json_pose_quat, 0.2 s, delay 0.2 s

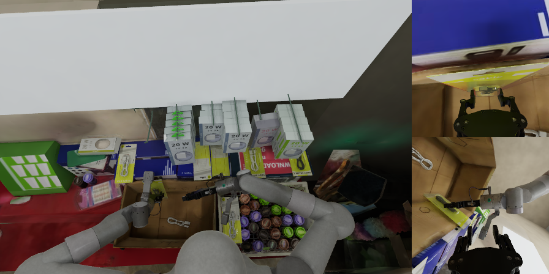R 317 93 284, -10 93 -36, -47 28 84, 41. L 383 272 112, 54 -1 -84, -4 -100 -1, 45. Camera 71 11 1237, 49 -1 -87, -5 -100 -2
{"right": {"position": [0.317, 0.093, 0.284], "rotation": [0.098, -0.229, 0.793, 0.556], "gripper": 0.041}, "left": {"position": [0.383, 0.272, 0.112], "rotation": [0.002, 0.960, -0.019, 0.281], "gripper": 0.045}}

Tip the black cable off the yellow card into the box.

{"right": {"position": [0.330, 0.118, 0.284], "rotation": [0.144, -0.273, 0.790, 0.530], "gripper": 0.040}, "left": {"position": [0.381, 0.273, 0.111], "rotation": [0.016, 0.951, -0.055, 0.303], "gripper": 0.038}}
